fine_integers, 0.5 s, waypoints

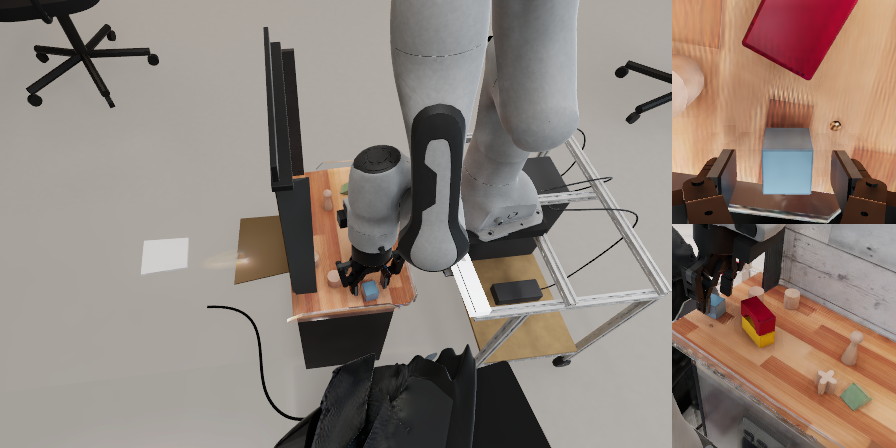R 269 156 37, -1 14 -99, -99 -14 -1, 53. Camera 396 537 819, -8 -57 -82, -99 14 1
26862,15647,3718,-22897,19935,1543,5324

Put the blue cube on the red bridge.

26685,15923,2307,-22904,19887,1774,5316
